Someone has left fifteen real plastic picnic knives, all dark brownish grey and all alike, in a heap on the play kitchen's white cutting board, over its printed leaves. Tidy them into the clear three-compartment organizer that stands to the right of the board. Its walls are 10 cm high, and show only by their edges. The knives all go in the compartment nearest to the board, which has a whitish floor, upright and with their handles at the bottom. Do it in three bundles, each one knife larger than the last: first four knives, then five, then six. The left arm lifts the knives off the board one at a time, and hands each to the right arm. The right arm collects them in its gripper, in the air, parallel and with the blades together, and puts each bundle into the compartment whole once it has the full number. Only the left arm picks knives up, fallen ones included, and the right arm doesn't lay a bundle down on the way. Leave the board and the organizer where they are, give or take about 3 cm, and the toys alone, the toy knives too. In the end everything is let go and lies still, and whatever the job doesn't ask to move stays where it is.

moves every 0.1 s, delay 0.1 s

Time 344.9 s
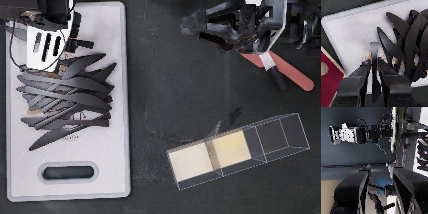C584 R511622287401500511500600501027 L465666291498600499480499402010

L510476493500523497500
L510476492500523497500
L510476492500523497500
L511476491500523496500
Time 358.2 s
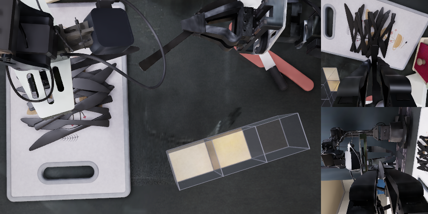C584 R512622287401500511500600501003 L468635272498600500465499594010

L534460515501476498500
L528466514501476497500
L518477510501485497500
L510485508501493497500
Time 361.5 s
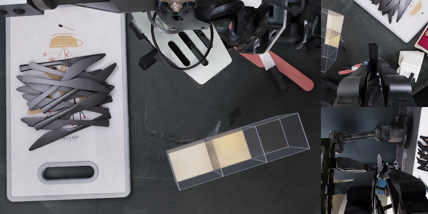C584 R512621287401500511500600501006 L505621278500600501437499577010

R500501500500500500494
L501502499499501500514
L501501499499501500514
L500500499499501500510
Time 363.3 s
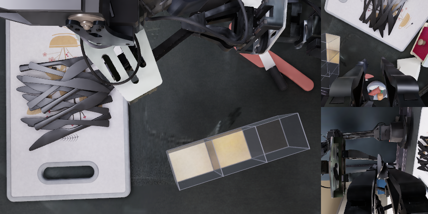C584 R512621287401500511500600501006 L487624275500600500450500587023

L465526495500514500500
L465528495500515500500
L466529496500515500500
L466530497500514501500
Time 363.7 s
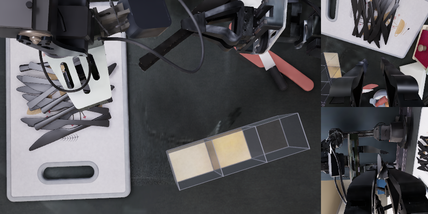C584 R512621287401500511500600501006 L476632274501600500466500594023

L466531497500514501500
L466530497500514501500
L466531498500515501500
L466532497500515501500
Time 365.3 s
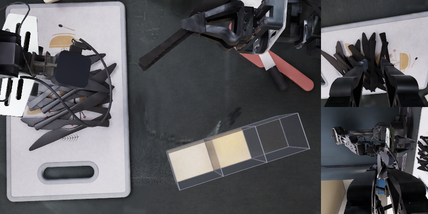C584 R512621287401500511500600501006 L450663274503600501509499600023

L491514497500501503500
L492515498500501503500
L492516497500501503500
L492513497500501503500
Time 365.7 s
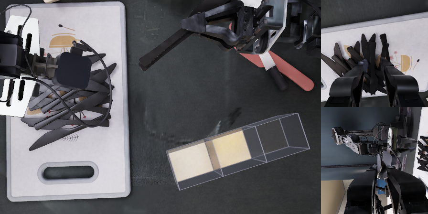C584 R512621287401500511500600501006 L450666274503600501510499600023

L492510497500501503500
L491508497500501504500
L491508497500501504500
L491508497500501503500
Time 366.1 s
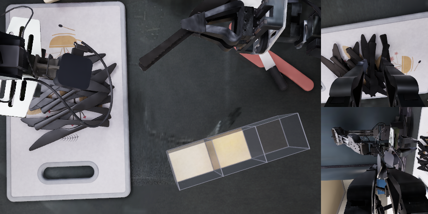C584 R512621287401500511500600501006 L450667274503600501510499600023

L492507497
L494505498
L496503499
L498502500
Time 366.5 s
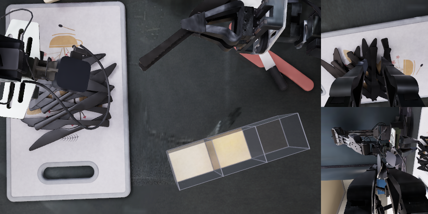C584 R512621287401500511500600501006 L449669274501600501511499599023

hold
hold
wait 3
L500505500
L500510500
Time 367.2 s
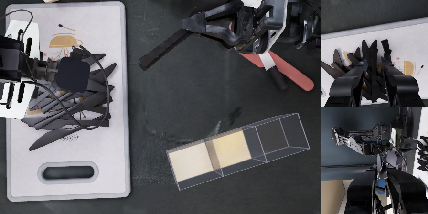C584 R512622287401500511500600501006 L448669274500600501511499599023

L500508500
L500504500
L500501500500500500484
L500500500500500501484
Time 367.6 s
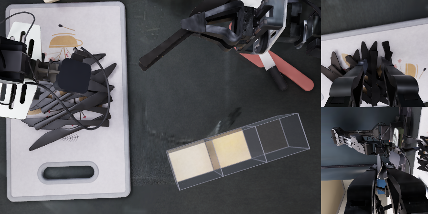C584 R512622287401500511500600501006 L448672274500600501511499599019

L500500500500500500492
hold
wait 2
L500493500
L500486500
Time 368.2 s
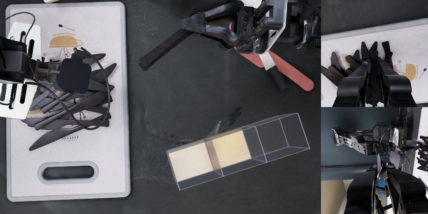C584 R512622287401500511500600501006 L448672274500600501511499599010

L505472501500492500500
L512461502500485498500
L524451505500480497500
L532445508500479497500
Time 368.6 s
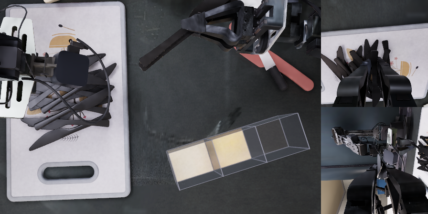C584 R512622287401500511500600501006 L448663274498600501500499600010

L540443510500478498500
L544443511500478498500
L544444508500478498500
L543444506500478498500
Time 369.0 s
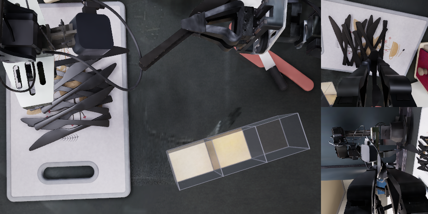C584 R512622287401500511500600501006 L460645276498600500475499597010

L540446503501478498500
L536449501501478498500
L529457501501478497500
L524463500501479497500
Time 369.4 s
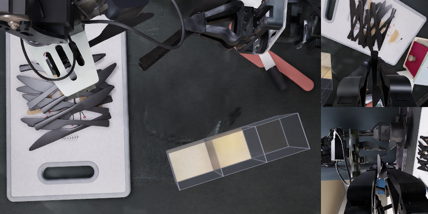C584 R512622287401500511500600501006 L472629277497600500449499586010

L516476501500487498500
L509485502500494498500
L505491502501498498500
L504492502501499497500
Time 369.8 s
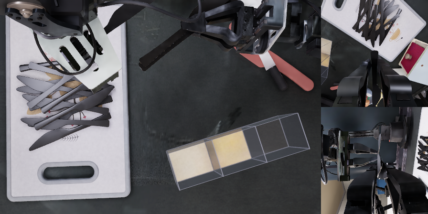C584 R512622287401500511500600501006 L476623277497600500438498579010

L503492502501499497500
L503492502500499497500
L503494501
L502494501
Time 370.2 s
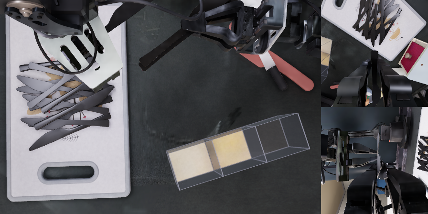C584 R512622287401500511500600501006 L477623277498600500438499578010

L501496501
L500497501
L500498501
hold
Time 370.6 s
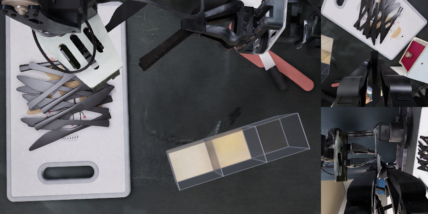C584 R512622287401500511500600501006 L477622277499600500438500578010

hold
hold
R499500500500500500528 L508500500
R499500500500500500528 L517500500
R500500500500500500521 L528502500
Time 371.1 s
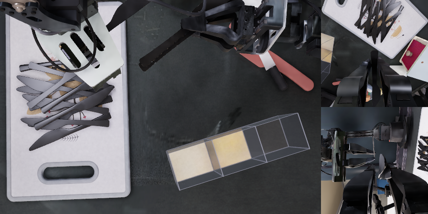C584 R512622287401500511500600501021 L479621277501600500438501578010

L535504500
L539505500
L541505499
L537505499
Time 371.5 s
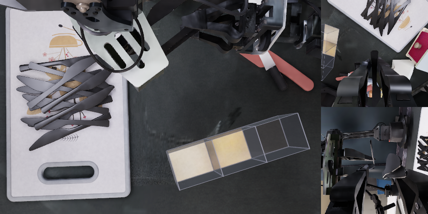C584 R512622287401500511500600501033 L491620277501600500437501578010

L533504500
L524504500
L517503499
R500500500500500500467 L509503499
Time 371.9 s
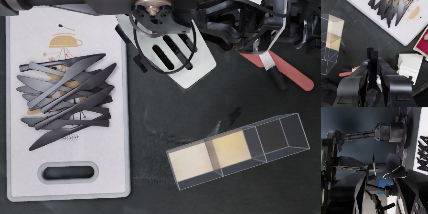C584 R512622287401500511500600501033 L502621277500600500437500578010

R500500500500500500467 L504503499
R500500500500500500480 L501502499
R500500500500500500490 L500501500
R500501500500500500490 L501502500
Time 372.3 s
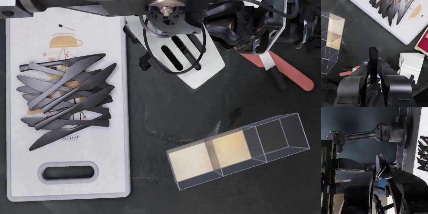C584 R512622287401500511500600500011 L503621277500600500437500578010

R500500500500500500490
L500502500500500500513
L500502500500500500513
L500501500501500500509
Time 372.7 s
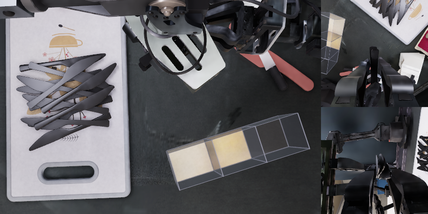C584 R511622287401500511500600500010 L504621277500600500437500578017

hold
hold
L499501499
hold
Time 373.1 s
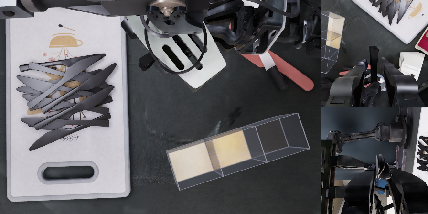C584 R511622287401500511500600500010 L504621277500600500437500578022

L497496498
L494490496
L483487493
L473484489
L467495486500502498500
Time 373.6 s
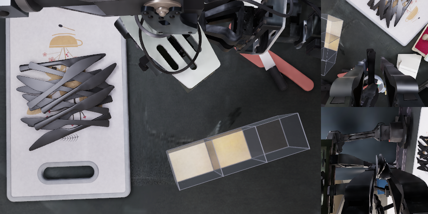C584 R511622287401500511500600500010 L500620276498600501437498577022

L466510486500504499500
L469520488500504499500
L469523487500504499500
L469524485500505499500
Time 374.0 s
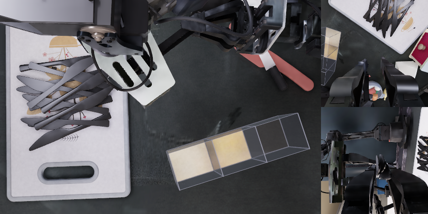C584 R511622287401500511500600500010 L489624273499600501439499579023

L470523485499505499500
L469524484499505500500
L469525484500505500500
L470525484500505500500
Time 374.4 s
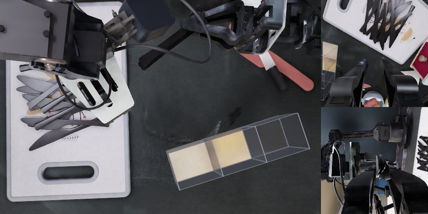C584 R511622287401500511500600500010 L479633268499600500443499582023

L470525484500505499500
L469527485500504500500
L470526485500504500500
L470527485500505500500
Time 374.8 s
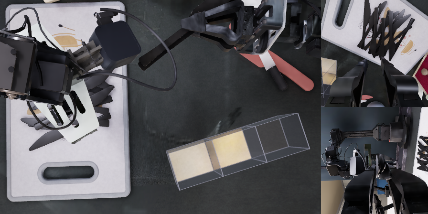C584 R511622287401500511500600500010 L469642263500600501448499585023

L469527485500505500500
L469528485500504501500
L471530486
L473532487
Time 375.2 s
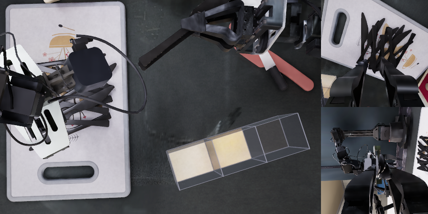C584 R511622287401500511500600500010 L460650258500600501452500588023

L476530488
L482523492
L488520495
L491520497
